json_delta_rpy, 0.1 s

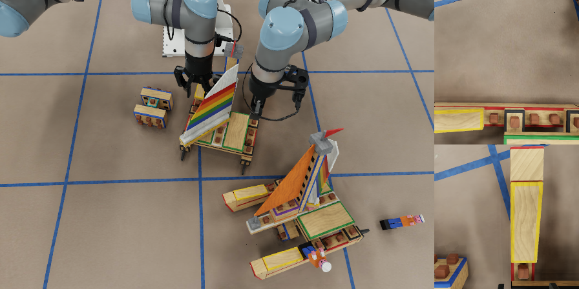R 354 -10 81, 17 -5 -98, 28 96 0, 50. L 435 155 122, 0 0 -100, 96 -27 0, 47. Camera 851 -9 816, -41 6 -91, 5 100 5

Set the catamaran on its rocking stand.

{"right": {"position": {"x": -0.8, "y": 0.4, "z": -6.8}, "grip": 0.56}, "left": {"position": {"x": 0.5, "y": 1.9, "z": -7.1}, "grip": 0.36}}
